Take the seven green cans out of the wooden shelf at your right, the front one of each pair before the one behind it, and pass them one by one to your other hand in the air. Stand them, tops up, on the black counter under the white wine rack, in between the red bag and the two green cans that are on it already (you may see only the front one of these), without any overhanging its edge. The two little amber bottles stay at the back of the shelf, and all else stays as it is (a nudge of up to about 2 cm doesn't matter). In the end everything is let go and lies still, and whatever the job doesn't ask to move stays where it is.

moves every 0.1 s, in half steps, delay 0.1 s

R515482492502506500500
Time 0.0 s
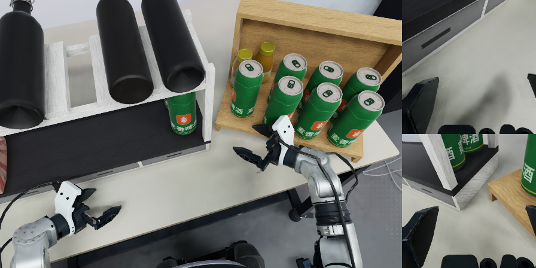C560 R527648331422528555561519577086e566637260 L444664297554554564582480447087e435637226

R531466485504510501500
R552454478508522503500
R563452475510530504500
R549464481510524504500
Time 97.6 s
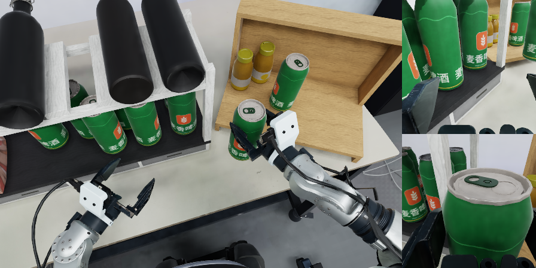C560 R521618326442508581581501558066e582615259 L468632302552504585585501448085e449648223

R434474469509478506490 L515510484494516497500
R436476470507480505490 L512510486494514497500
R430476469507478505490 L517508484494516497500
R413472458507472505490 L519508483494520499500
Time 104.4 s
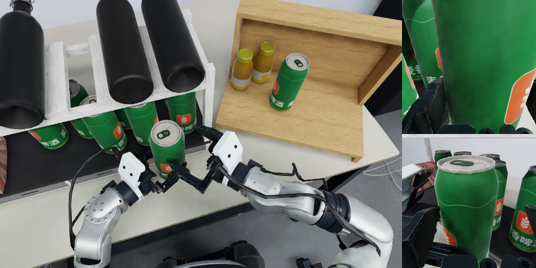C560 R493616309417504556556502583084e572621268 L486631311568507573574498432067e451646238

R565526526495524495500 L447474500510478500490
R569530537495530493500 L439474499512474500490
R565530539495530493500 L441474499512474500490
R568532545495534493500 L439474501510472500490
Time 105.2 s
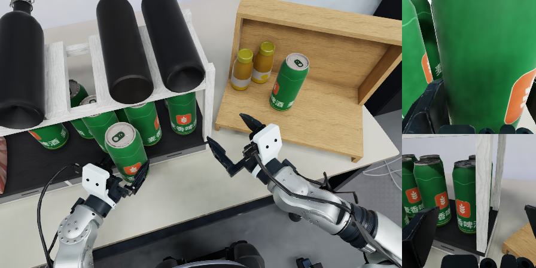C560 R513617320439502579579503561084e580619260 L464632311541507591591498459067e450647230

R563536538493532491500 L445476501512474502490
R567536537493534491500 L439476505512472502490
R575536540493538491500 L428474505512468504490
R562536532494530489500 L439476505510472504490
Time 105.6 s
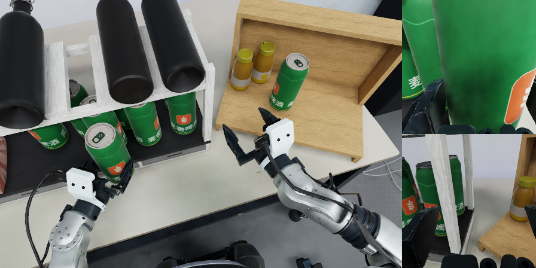C560 R523618327455502589589504545084e580620258 L455632311526506596597498474067e450648229

R564536530493532491500e497516491 L434478508510470504490
R576538534491538491500e495520493 L429478511508466503490
R562536528492532489500 L442478511510472504490
R565534526492532489500 L437474514509472506490
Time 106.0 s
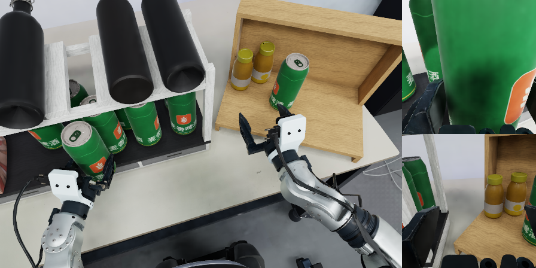C560 R533619332472502596596505528084e580622258 L443632312507507600600498493067e451648229

R569538527492536489500 L434476520510470504490
R561536524491530491500 L440472519511472506490
R553532521492526489500 L448476524509476506490
R548530518491524491500 L459474530509482506490
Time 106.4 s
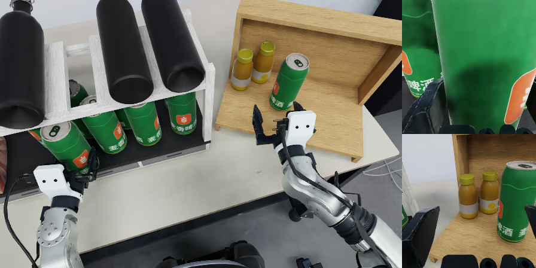C560 R542621337488502599599505512084e579624258 L433633315491507599600498509067e451648233

R546528515491522491500 L461472532511484506490
R541530512491520491500 L467474527511488508490
R531528507492514489500 L478474521509492507490
R527528506492512489500 L487470520509494507490
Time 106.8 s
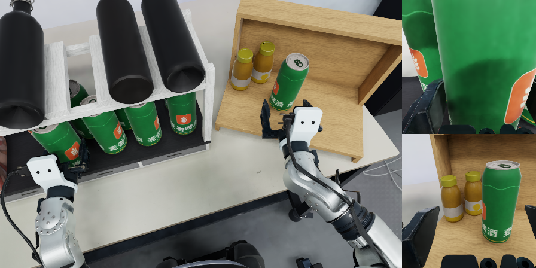C560 R547622339499502600600505501084e578624259 L426634319482508598598497518067e451647237

R523526506492512489500 L493466521511496508490
R523526506491512491500 L495466521511498508490
R522528503491510491500 L495466519511500508490
R522530503489510490500 L495466519511500508490
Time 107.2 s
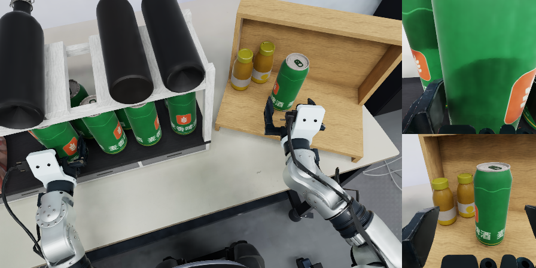C560 R550622341504502600600505496084e577625260 L425634322480508598598497520067e450646239

R522528503491510491500 L495464521511498508490
R518526503491508491500 L497462518513500508490
R514526500492506489500 L500462512513500510490
R510526500491504491500 L501462508511500510490
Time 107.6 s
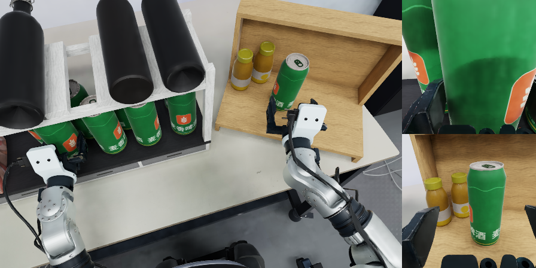C560 R552622341507502600600505493084e577625260 L423635324479508597598497521067e450645241

R509526497491504491500 L501460506511500508490
R509526497491502491500 L503460507511502508490
R509524497491502491500 L501460506511502508490
R509526497491502491500 L501460506513500508490
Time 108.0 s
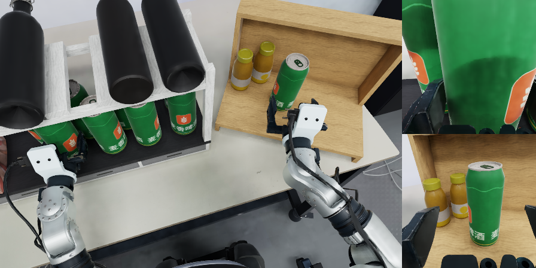C560 R552622341508502600600505492084e577625260 L423635324479508597598497521067e450645241

R509526497490502488500 L501460506511500508490
R509526497490502488500 L503460505513500508490
R509526497490502488500 L503460505513502508490
R508526499489502490500 L503458505513502508490
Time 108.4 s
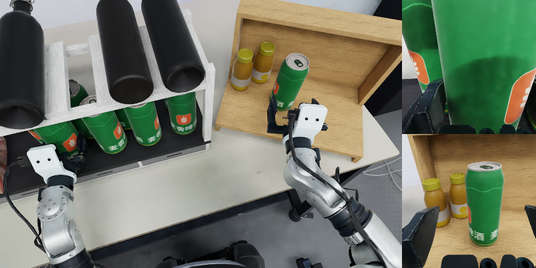C560 R552622341508502600600505492084e577625260 L423635325479508597598497521067e450645241

R508526499491502491500 L501458504511500508490
R506522499493502493500 L501462504511500508490
R506520499493502493500 L501460504511500508490
R505520497493502493500 L501458504513502508490
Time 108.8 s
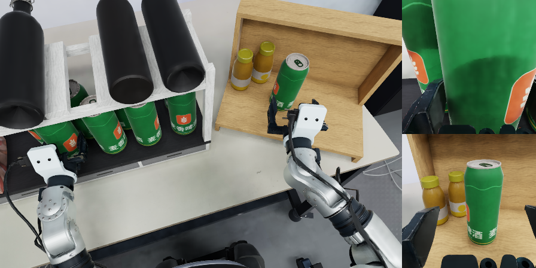C560 R553623342508503600600503492084e577625260 L423635325479509597598497521067e450645241

R505520497493502495500 L501458504513502508490
R504518499493502495500 L501458504513500508490
R504518499493502495500 L501460504511500508490
R504518499493502495500 L501460504511500508490
R504518499495502495500 L501460504511500508490
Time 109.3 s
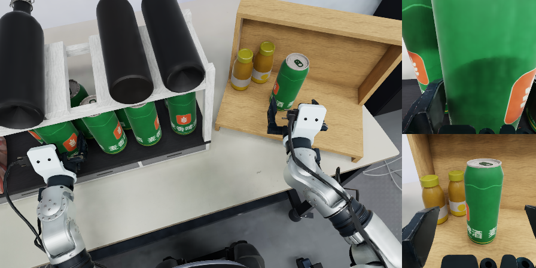C560 R553623342508503600600503492084e577625260 L423635324479508597598497521067e450645241

R504518499495500495500 L501460504513500508490
R504518499495500495500 L501458506513500508490
R507518497493502493500 L501458506513502508490
R507518497493502493500 L501460504511502508490
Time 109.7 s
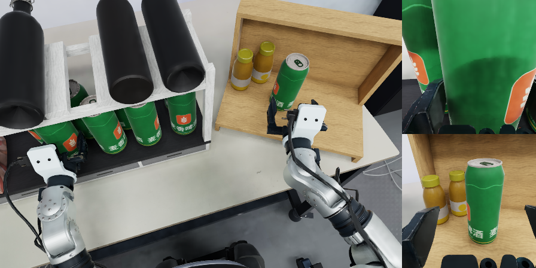C560 R552623341508503600600503492084e577625260 L423635324479508597598497521067e450645241

R507518497493502493500 L501460504511500508490
R504516499495502495500 L501460504513500508490
R504516499495502495500 L501460504513500508490
R513522518493502493500 L503466505513502508490
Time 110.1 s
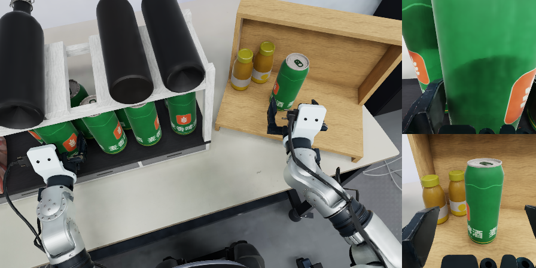C560 R553623341508503600600503492084e577625260 L423635324479508597598497521067e450645241

R522524540491502491500 L503476505509500507490
R527526563491504491500 L503482505509500507490
R527528575489504490500 L503482505509502507490
R522530556489504492500 L503476505509502507490
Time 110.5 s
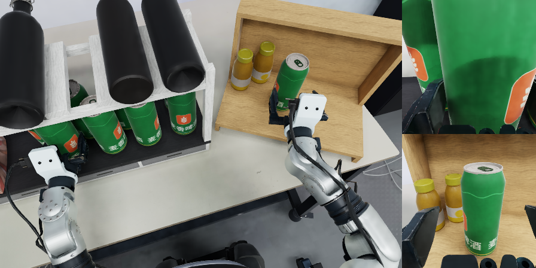C560 R554623349508503600600502492084e574625264 L423636324479509597598497522067e451645241

R524532554489504492500 L503474505509502507490
R519528562491502493500 L505476505511502510490
R516522565493502493500 L505482505509502509490
R520526556491504491500 L505486505507500507490
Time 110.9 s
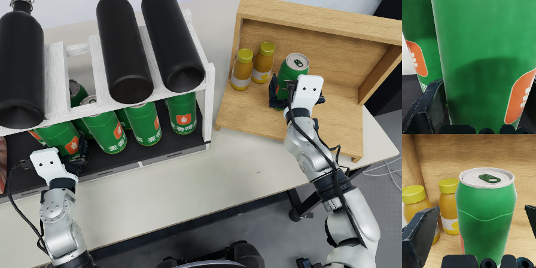C560 R556624361508504600600502492084e567623272 L423637324479508597598498521067e451646240

R518526539491504493500 L504492503505500505490
R516524529493502493500 L504496503503500505490
R510522514493500493467 L504496503503502505514
R505518505493500493467 L503496505501502504513
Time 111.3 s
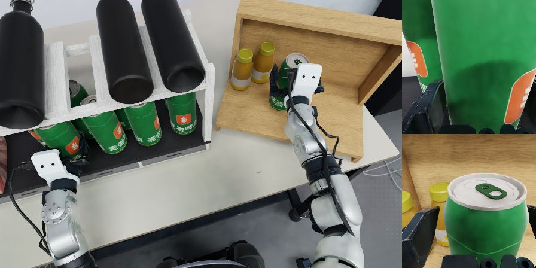C560 R558625368509505599600501490078e561621277 L423637324478505597598498522068e451646240

R500514500495500493480 L506496503501502504509
R502514500495502493487 L504498503
R502514500495502495487 L504496503
R502514498493502495487 L504498503
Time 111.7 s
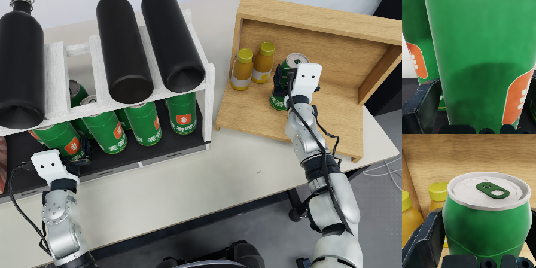C560 R558625369509505599600501491066e560621278 L423637324479504598598499521078e452646239

R500484502500500498490 L508498485
R497452506508498499490 L513496470
R497446506510498500490 L515492470
R493434491512496500490 L525484459502510502500
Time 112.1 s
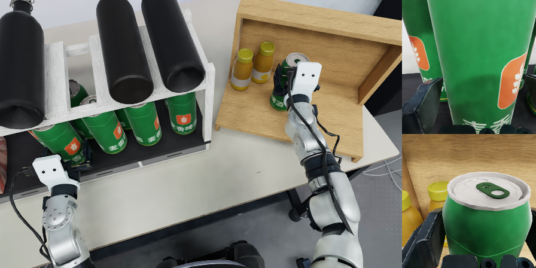C560 R558625369509506599600500491066e561620278 L424638321479505598598500521078e452647236

R486430475510494500490 L535486445500516500500
R484440475508494499490 L534486451502516500500
R465462462504486501490 L538482463504520501500
R453474448504480501490 L543484468502524500500
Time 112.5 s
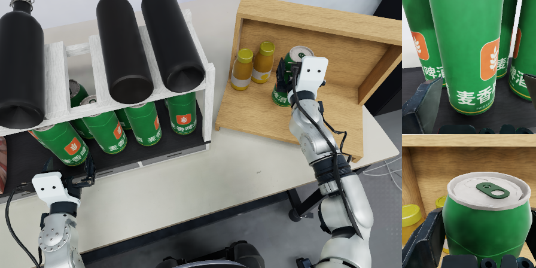C560 R556617365506503600600500494066e565619275 L429637312486505599599500514078e452649228

R451476440504478499490 L545488469500528500500
R441472440506472501490 L544488475500528500508
R437470439506472501490 L544490481502528500508
R439476438504472501490 L546494481500528500500
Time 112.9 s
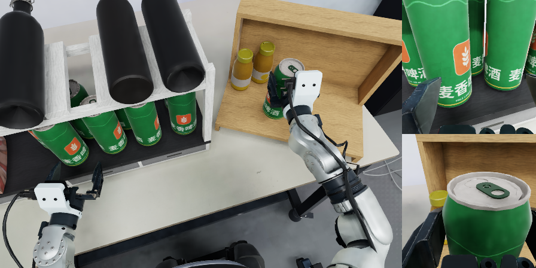C560 R548617355492504600600500508066e572621269 L436636307502505600600499498083e451649223

R437478439504470501490 L545494483500528500500
R439480440504470501490e516508476 L547492483500528500500
R440480442504472501490e511508480 L545494483500528500500
R438480442506472501490 L547496483500528500500
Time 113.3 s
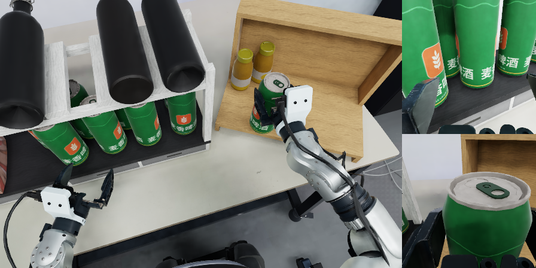C560 R537617344475505597597501525066e576621264 L444634305518505598598499482085e450648221

R438480444506472501490 L551498484500530500500
R438484446504472501490 L551496486500530500500
R435486447502470500490 L551496486498528502500
R433490447502470498490 L553498484498528500500
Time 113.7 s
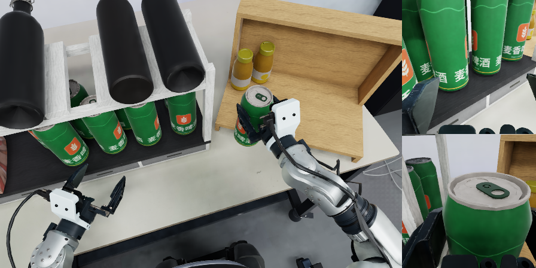C560 R526616335458504591591501542066e577622262 L452634302534505594594499466085e449647219

R435496449500472498490 L553500484498528500500
R433498451500472500490 L553500484498530500500
R431496453500470500490 L553498484498530500500
R428494454502470500490 L553496486500530500500
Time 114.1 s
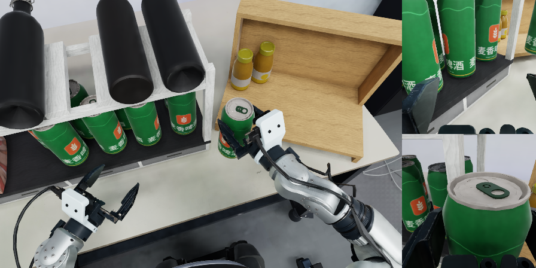C560 R515615326443505582582501557066e577622262 L460633300550505587587499450085e447646219

R428496456500470500490 L551498486500528500500
R426498458500470500490 L549498485498526500500
R427498460500472500490 L545500487498524500500
R431498463500474500490 L538500490498520500500
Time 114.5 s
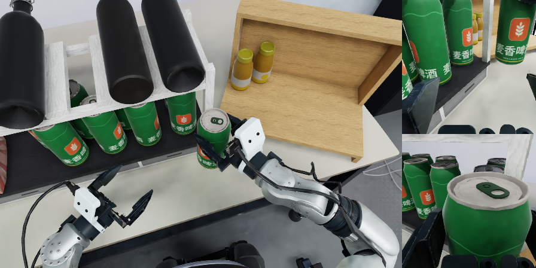C560 R502615318429504570570501571066e573623266 L469632298563505578578499437085e446646221

R440498470500478500490 L528500492498516500500
R451498476500482498490 L521500493498512500500
R462500482502486498490 L517502495498510500500
R475502490500490498490 L513502496498506500500
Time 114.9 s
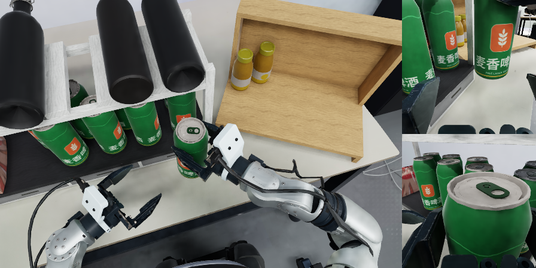C560 R491614313420504560560501580066e569624270 L474632296570505572572499430085e446645222

R479500493502492500490 L507502497
R481496495502494500490
R481496495502494500490
R484496498502496500490
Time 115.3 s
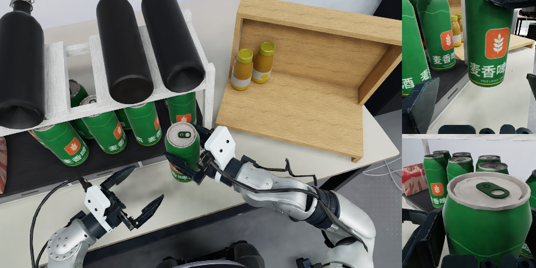C560 R488615311417505555555501583066e567625272 L475632296571505570571498429085e446645222

R484496498502496500490
R485496496502494500490
R485494496
R490496498
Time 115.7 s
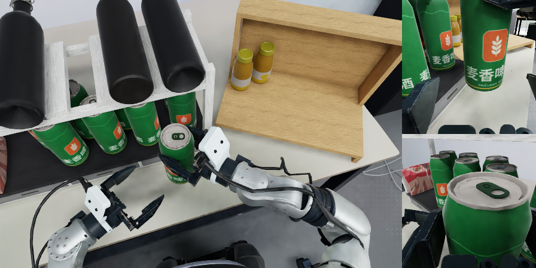C560 R485615310415505552552501585066e565625273 L475632296571505570570498429085e446645222

R496494501
R499496504
R499494504
R499494504
R500494502
R500494502
R500494502
R500494502 L520498511
R500494502 L543496525
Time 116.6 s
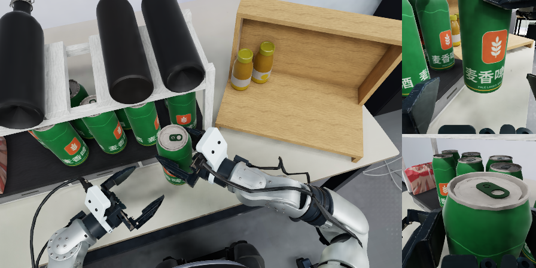C560 R484615309414506551551501586066e564625273 L475632296571505570570498429085e446646223

R500494502 L558494542
R500496502 L561500550
L539506536
L529510533
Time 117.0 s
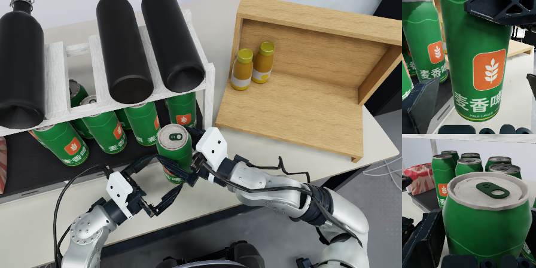C560 R484614309414505551552501586066e564625273 L485630302572504569569498428085e448647231

L529508535
L529502535
L522506528
L512504516499498504467
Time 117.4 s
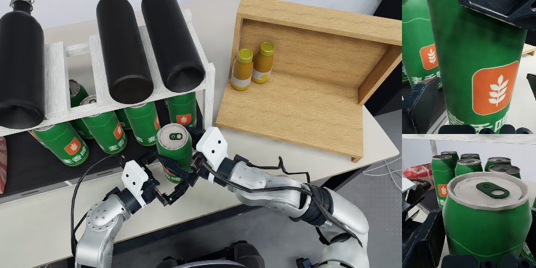C560 R484614309415505552552501586066e564625273 L490631307572505569569497428085e451647236

L505502509502498502467
L503498505502500502480
L506498501502502500487
L506498499502502500487
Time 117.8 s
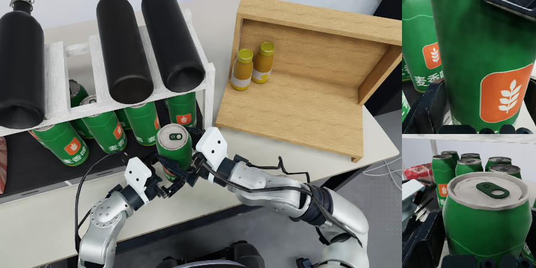C560 R484614309414505551552501586066e564625273 L490632309570506571571498430065e451647237

L506498499502502500487
R500514500496500497521 L508482499506504499490
R502530500493500495521 L512466502512504498490
R522538491491500491514 L491464507514500498490
R541544484490502488500 L470458509519494497490
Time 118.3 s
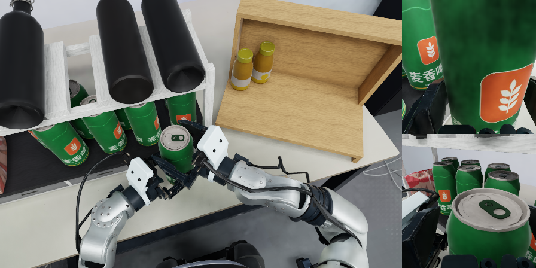C560 R484612310414501552552501586083e564625273 L491633308571509569570497429066e451647237

R562532477491502491500 L443466505514486498490
R570522477493502493500 L427472501512480498490
R565520484493504493500 L431470499512482498490
R555516484493500495500 L432468493514480498490
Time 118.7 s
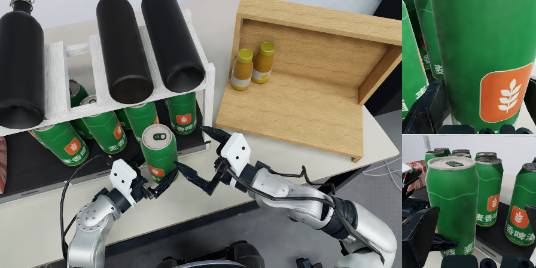C560 R496616308417505555555500583085e574623265 L481633309565508576576498435066e449646234

R556518493492502497500 L429466491514478498490
R563520498492504497500 L419468489514474498490
R545518497492504497500 L438466494514482498490
R536516500492504497500 L438466494514480500490
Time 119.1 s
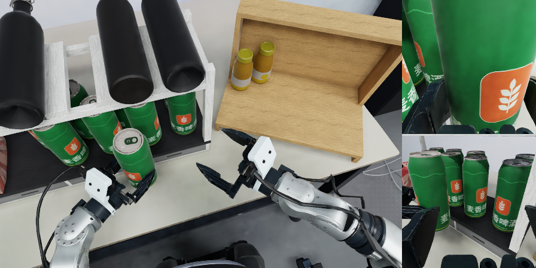C560 R506615307418505557557500582085e581619257 L468633307554508584584497446066e447646228

R534520501491504494500 L431468491514478502490
R540526504489504494500 L417472489512472502490
R532526505489504494500 L434470492514480502490
R518526503489502494500 L434468496514478502490
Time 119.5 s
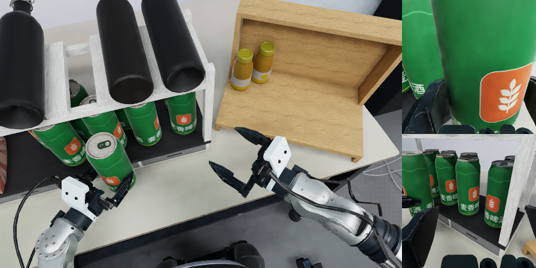C560 R511615308419504559559500581085e584616252 L456633305542508590591498458066e446646224

R508526499489500494500 L426472494512476502490
R506530501489502494500 L412474492512470502490
R508530501489502494500 L434474496512478504490
R508532501489502494500 L433472500512476504490
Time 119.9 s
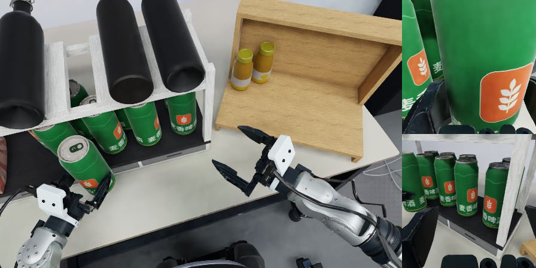C560 R512614308419503559559500581085e584616252 L444633303529507595596498471066e446645221

R506532501487502494500 L427472503512472504490
R506532499487502494500 L415472503512468504490
R506532499487502492500 L410470506511464506490
R506534499487500492500 L407468510511462508490
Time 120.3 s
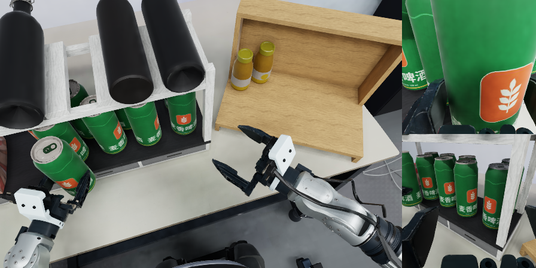C560 R512614308419502559559500581085e584616252 L432633303514507599599497486066e445645222

R504532499487500492500 L420470510511466508490
R504532499487502492500 L421472516509466507490
R506532501487502494500 L418470521511464508490
R506534499487502494500 L426468521511466510490
